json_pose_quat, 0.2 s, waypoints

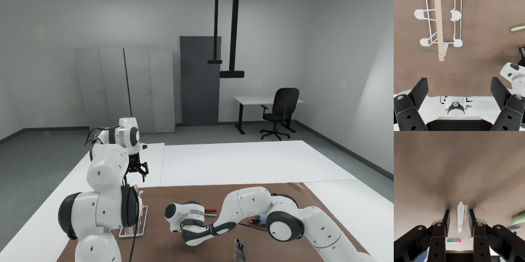R 467 95 11, 35 -45 -82, 78 62 0, 33. L 513 436 337, -15 -3 -99, 5 -100 3, 88. Camera -411 180 976, 93 -7 -36, -7 -100 0
{"right": {"position": [0.467, 0.095, 0.011], "rotation": [0.269, 0.416, 0.859, -0.131], "gripper": 0.033}, "left": {"position": [0.513, 0.436, 0.337], "rotation": [0.016, 0.997, 0.025, -0.076], "gripper": 0.088}}

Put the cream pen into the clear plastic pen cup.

{"right": {"position": [0.466, 0.094, 0.010], "rotation": [0.269, 0.413, 0.860, -0.134]}}
